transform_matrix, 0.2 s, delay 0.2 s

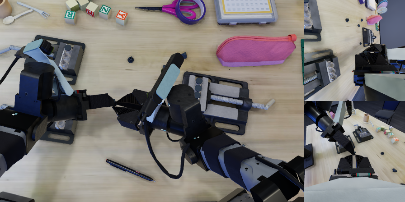R 265 28 107, 38 83 -40, 89 -45 -11, 15. L 273 47 114, 33 -77 -54, -23 -62 75, 15. Camera 8 -2 859, 33 -7 -94, -1 -100 7
right matrix: 0.270 0.885 0.379 0.265 0.315 -0.453 0.834 0.028 0.910 -0.106 -0.401 0.107; gripper: 0.015
left matrix: 0.915 -0.230 0.330 0.273 0.122 -0.624 -0.772 0.047 0.383 0.747 -0.543 0.114; gripper: 0.015

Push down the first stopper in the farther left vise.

right matrix: 0.298 0.883 0.362 0.259 0.345 -0.454 0.822 0.020 0.890 -0.120 -0.440 0.098; gripper: 0.036
left matrix: 0.911 -0.228 0.344 0.279 0.123 -0.646 -0.754 0.055 0.394 0.729 -0.560 0.116; gripper: 0.009
